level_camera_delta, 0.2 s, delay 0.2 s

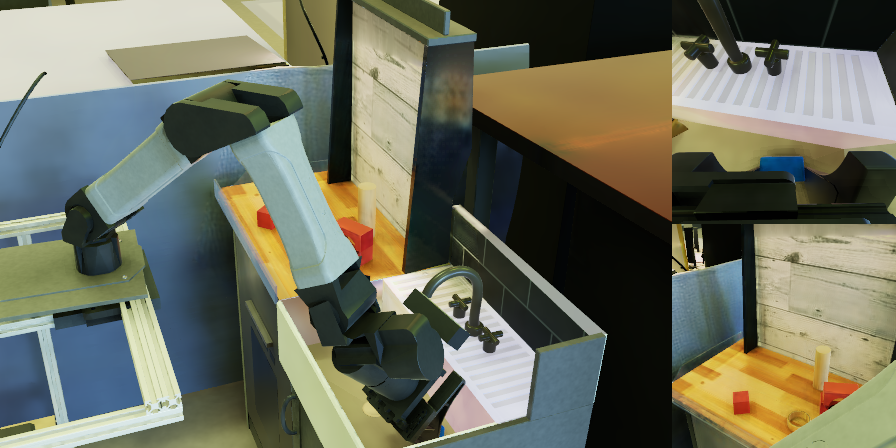R 103 742 813, 59 71 38, 51 4 -86, 58. Camera 761, 0 48 88, 100 0 0

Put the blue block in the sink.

R508498494498500498459
